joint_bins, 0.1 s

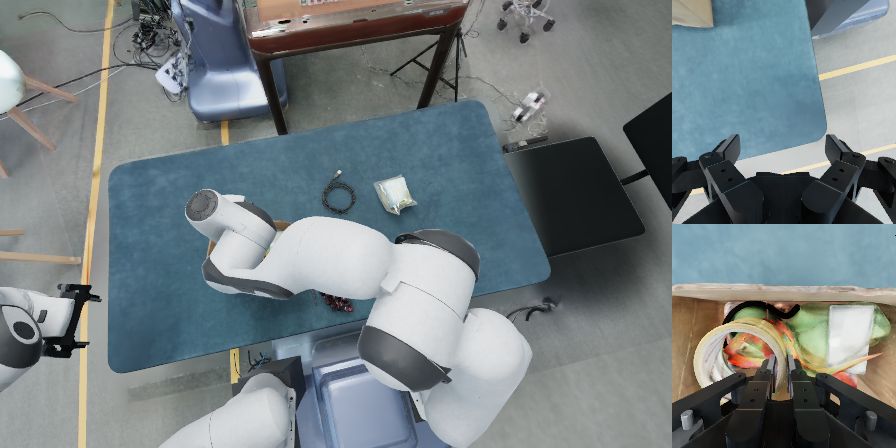R joints 35 26 14 -108 -8 133 21, 429 213 127, 0 0 -100, -24 -97 0, 10. L joints 15 -27 28 -143 16 116 91, 280 541 287, -4 1 -100, -97 23 4, 85. Camera 160 0 1022, 30 -6 -95, -20 -98 0

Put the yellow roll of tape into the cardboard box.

128 129 128 128 128 129 128 0 128 128 128 128 128 128 128 255
